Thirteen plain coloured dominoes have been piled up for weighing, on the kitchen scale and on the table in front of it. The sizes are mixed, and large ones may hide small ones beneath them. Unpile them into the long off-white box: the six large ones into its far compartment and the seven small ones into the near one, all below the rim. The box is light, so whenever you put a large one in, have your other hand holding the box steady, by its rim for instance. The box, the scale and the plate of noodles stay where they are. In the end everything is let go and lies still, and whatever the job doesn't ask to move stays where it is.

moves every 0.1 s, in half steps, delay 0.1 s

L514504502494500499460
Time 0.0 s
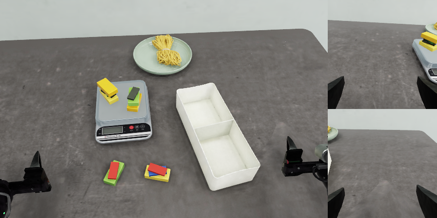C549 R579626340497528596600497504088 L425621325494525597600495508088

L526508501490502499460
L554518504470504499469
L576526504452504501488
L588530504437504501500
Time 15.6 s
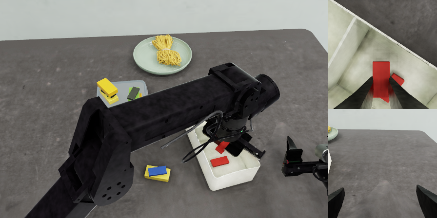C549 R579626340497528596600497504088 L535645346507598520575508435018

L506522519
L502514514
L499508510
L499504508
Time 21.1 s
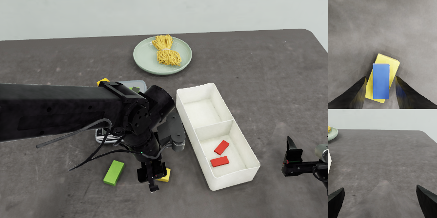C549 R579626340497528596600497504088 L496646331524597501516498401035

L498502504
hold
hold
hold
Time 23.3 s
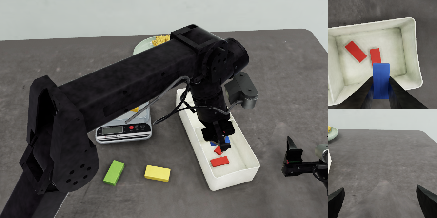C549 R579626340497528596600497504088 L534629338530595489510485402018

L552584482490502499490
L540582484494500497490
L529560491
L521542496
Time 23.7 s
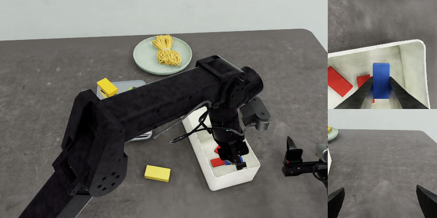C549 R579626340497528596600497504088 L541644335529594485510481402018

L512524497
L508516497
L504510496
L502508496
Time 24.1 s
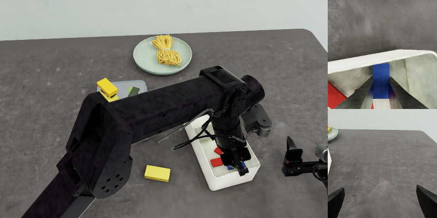C549 R579626340497528596600497504088 L543647335530594486510482402018

L502506496
L502506496
L500504496
hold
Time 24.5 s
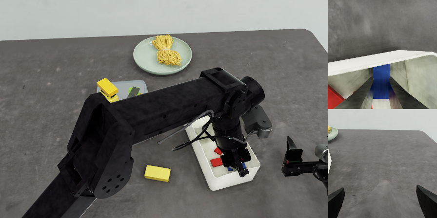C549 R579626340497528596600497504088 L543648335530594485510481402018

hold
hold
hold
L502498500500500500514
L502498500500500500508
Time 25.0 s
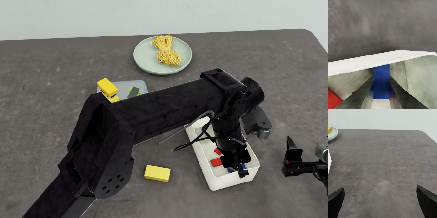C549 R579626340497528596600497504088 L543648335530594485510481402019

L500500500500500500505
L496504498
hold
hold
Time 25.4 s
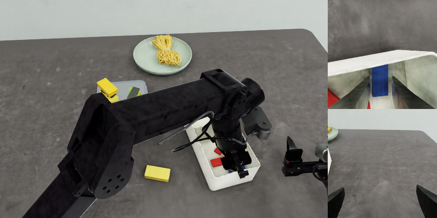C549 R579626340497528596600497504088 L543648334530594484510481402026

L496482504
L489466507
L472436515500498500500
L457416522502496500500
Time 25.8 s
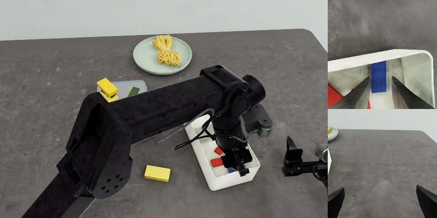C549 R579626340497528596600497504088 L542643335531594484510481402026

L425424544504476500500
L401444560506460501500
L385466580512440503500
L379476592514428503500
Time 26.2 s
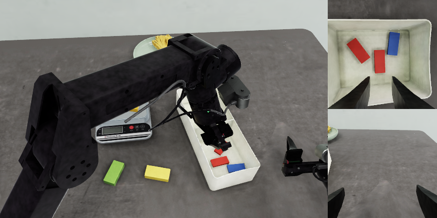C549 R579626340497528596600497504088 L524630344532594494532483407026

L379478594516420504500
L379478594515416506500
L377478593515416508500
L373478591513420507500
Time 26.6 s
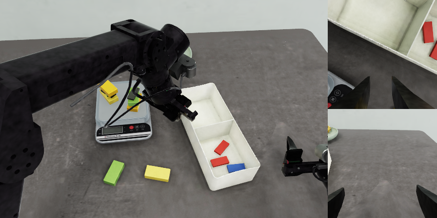C549 R579626340497528596600497504088 L500626361525595518575492434026

L387480578509436507500
L400482566507452507500
L433488543505470507500
L455496527503484506500
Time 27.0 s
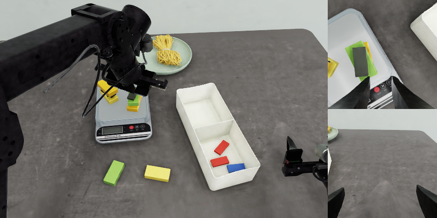C549 R579626340497528596600497504088 L481623374514594530593497463026

L478502514502492504500
L491502505
L494500503
L494500503
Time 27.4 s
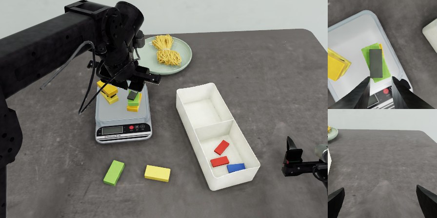C549 R579626340497528596600497504088 L480623375513595530594498465026

L494500503
L494500503
L496500502
hold
hold
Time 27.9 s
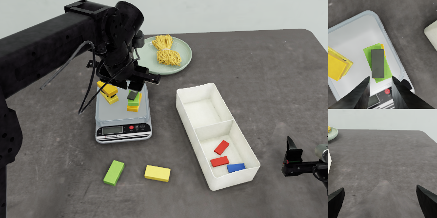C549 R579626340497528596600497504088 L479623375512594530594499466026

hold
hold
L501512512489498505509
L500524522481496508509
L498540516481496506505
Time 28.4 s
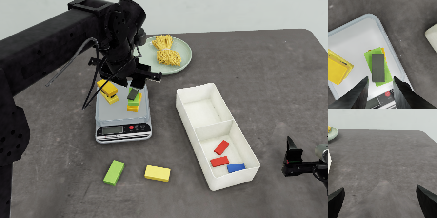C549 R579626340497528596600497504088 L480624378510596527594500467034

L497542508485496504500
L501528506494498501500
L502516502
L502506502
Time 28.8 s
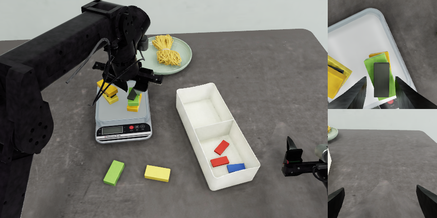C549 R579626340497528596600497504088 L479630379507598521595500468034

L502504502
hold
hold
hold
L502502500500500498466
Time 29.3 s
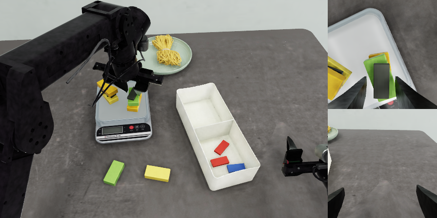C549 R579626340497528596600497504088 L479630380507598521595500468034

L500502500500500498466
L502500500500500498481
L500498500500500500484
L500498500500500500484
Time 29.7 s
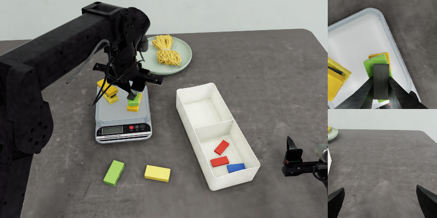C549 R579626340497528596600497504088 L479631380507597521595500468017

L500500500500500500484
L502484500
L502470498
L516466484498508500490
L530470469498514502490
L562486446498528502490
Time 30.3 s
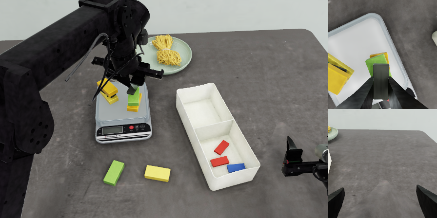C549 R579626340497528596600497504088 L480626379508597521595500468017

L590496429500540500490
L608506417500554500490
L614510416502562498490
L614510414502568498490
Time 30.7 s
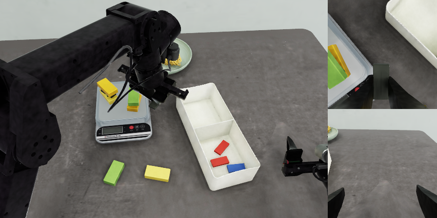C549 R579626340497528596600497504088 L501627363513598516579499439017

L616508414502570498490
L614508414502568500490
L614516412500566500490
L597528422500552502490
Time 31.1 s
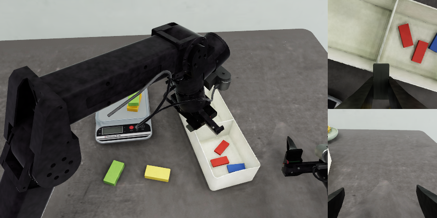C549 R579626340497528596600497504088 L524629347521597510545499411017

L580540432500542502490
L553560459500526502490
L536572484500514500490
L518564500
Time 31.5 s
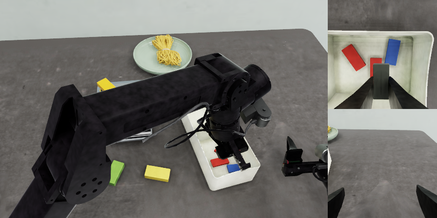C549 R579626340497528596600497504088 L536639337521598505527499404017

L512548501
L508526501
L506516501
L504510500
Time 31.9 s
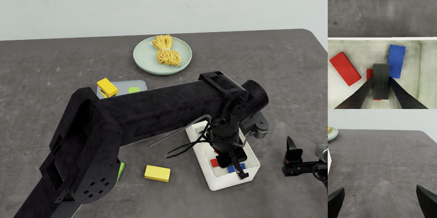C549 R579626340497528596600497504088 L537646337521598505527499404017

L502506500
hold
hold
hold
R500500500500500500460 L500502500500500500514
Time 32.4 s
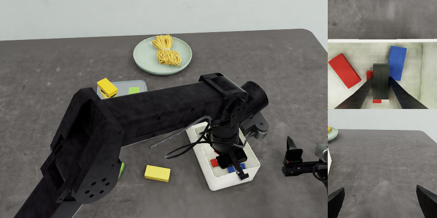C549 R579626340497528596600497504088 L537646338521598505526499404017

R500500500500500500460 L500500500500500500508
R500500500500500500464 L500500500500500500505
R500500500500500500483
R500500500500500500493
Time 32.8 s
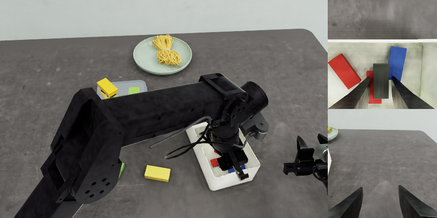C549 R579626340497528596600497504038 L538646338521598505526499404026

hold
hold
hold
L498486498
L496470498
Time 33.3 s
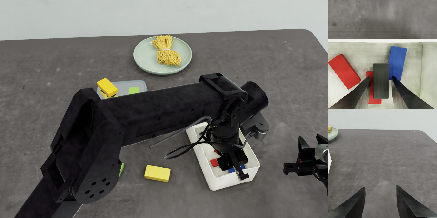C549 R579626340497528596600497504037 L537646337521598505526499404026

L488446503
L479426506
L453434521500484498500
L429454539498466498500
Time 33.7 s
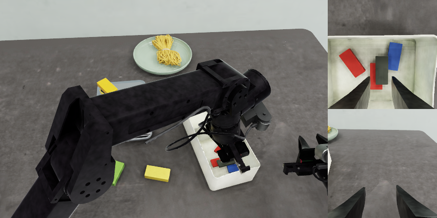C549 R579626340497528596600497504037 L534636338522597506528499404026

L407470560500440498500
L398474571502422496500
L402474572507414495500
L408476568509410495500
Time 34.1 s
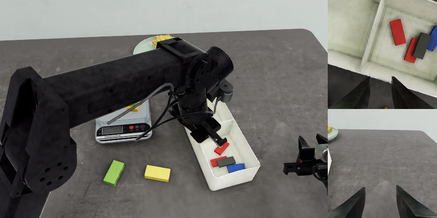C549 R579626340497528596600497504037 L514631350518597515567498425026

L414478565508410497500
L417478561506410497500
R488500503496498500500 L415478559508410497500
R477502504492498499500 L409478557508410499500
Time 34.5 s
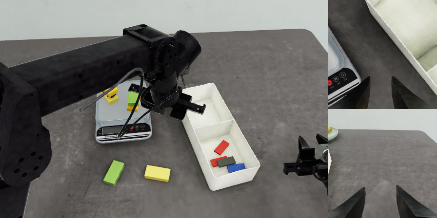C549 R578626341496530595600497506037 L499629361508596526596499472026

R453498509480494500500 L405476560508408501500
R432488515470490501500 L403476560508408503500
R413478523458484501500 L395482561506410505500
R405482526448482500500 L389484560503412506500
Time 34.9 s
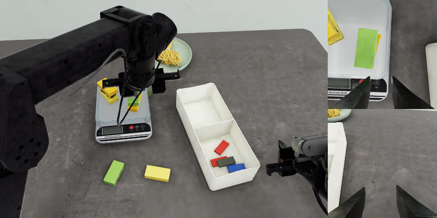C549 R565629342488552584599497516037 L482624373492595531596499529026

R411488521454484499500 L393482555503426506500
R424494514464488498500 L405486544501440506500
R449494511478492498500 L432490529501462506500
R465492508488496501500 L454494515499476506500
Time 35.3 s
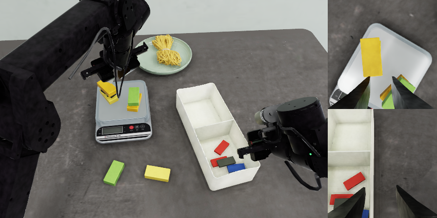C549 R550630344482573566596500527037 L465622384480594527577499564026

R483490506 L475496505499488506500
R491488507 L488498497499496506500
R495486508 L492498495499498506500
R493486509 L492496499501498506500
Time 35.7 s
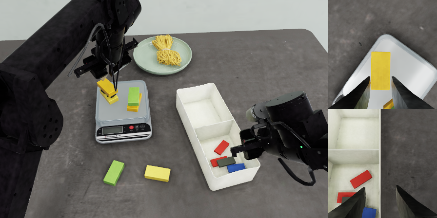C549 R549630344482575564596500527037 L463622385478594525574500567026

R495486510 L492494499501498506500
R495484508 L492496499
R495490506 L494498499
R498494504
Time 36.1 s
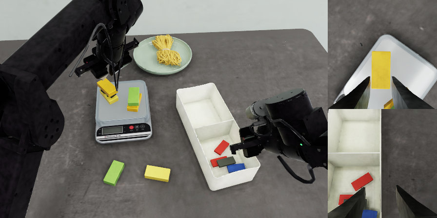C549 R548629344481574564596501527037 L463621384477594525574501567026

R500496502
hold
hold
hold
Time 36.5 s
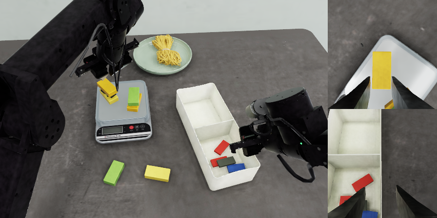C549 R548628345481574564596501527037 L463621384476594525574501567026

R497508508 L498510502500500500520
R496518516 L495520506500502500520
R491536529 L493532513502502498510
R490554537 L492538519
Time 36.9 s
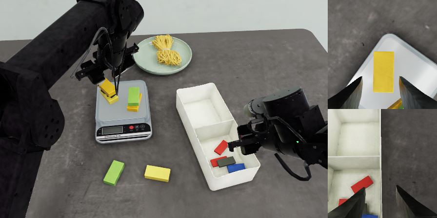C549 R547631347481574564597502526037 L462625384475594524574503567044

R491548531 L494530517
R491532523 L498520514
R494516515 L501508510
R497512508 L501502508
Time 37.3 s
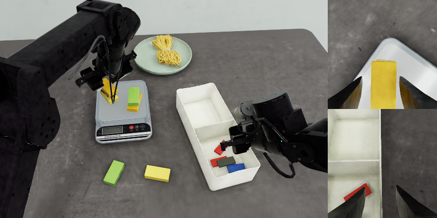C549 R546639352481574564596502526037 L460632386475594524574503567045

R500508502 L504498504
R502506498 L504498502
R502504498 L504498500
R502504498 L504498500
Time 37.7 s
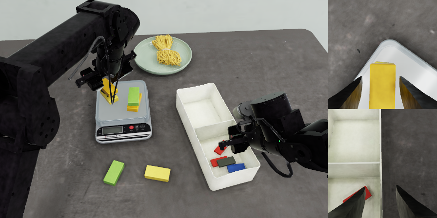C549 R546639353481574565596502526037 L460632387475594525574502567045

R500504498 L504496502
R500504498 L504494502
L502496500
hold
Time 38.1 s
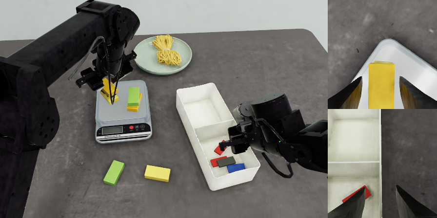C549 R546640353481574564596502527037 L461632387476594525575501566045

hold
hold
hold
R500500500500500500464 L500500500500500500460
R500500500500500500464 L500500500500500500460
